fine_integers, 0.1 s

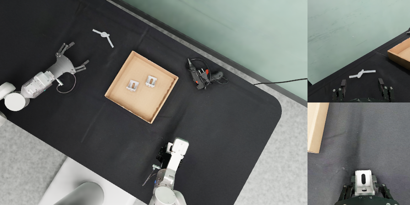R 447 -230 21, 49 8 -87, 17 -99 0, 35. L 577 232 82, 94 -30 -13, -33 -88 -35, 70. Camera 512 -116 889, 6 4 -100, 51 -86 0
44678,-22966,2119,-29812,-2477,-8006,3469,57652,23195,8158,-22070,7664,-20501,6980

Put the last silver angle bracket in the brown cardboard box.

44756,-22978,2335,-29800,-2476,-8040,0,57652,23196,8157,-22070,7664,-20501,6980
